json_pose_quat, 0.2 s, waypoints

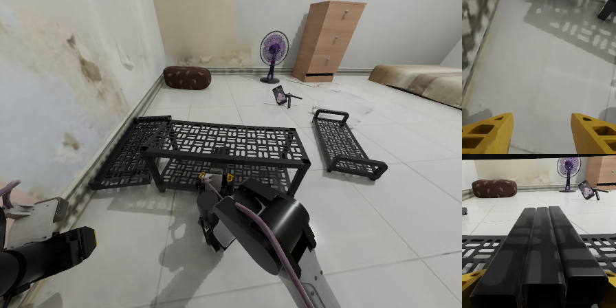R 454 27 97, 99 -13 3, -13 -99 -1, 81. L 189 330 177, 53 21 -82, 36 -93 0, 47. Camera 59 -2 547, 76 -5 -65, -4 -100 3
{"right": {"position": [0.454, 0.027, 0.097], "rotation": [0.042, 0.696, -0.048, 0.715], "gripper": 0.081}, "left": {"position": [0.189, 0.330, 0.177], "rotation": [0.054, -0.938, -0.177, -0.295], "gripper": 0.047}}

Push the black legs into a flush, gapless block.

{"right": {"gripper": 0.072}, "left": {"rotation": [0.054, -0.938, -0.178, -0.294], "gripper": 0.046}}
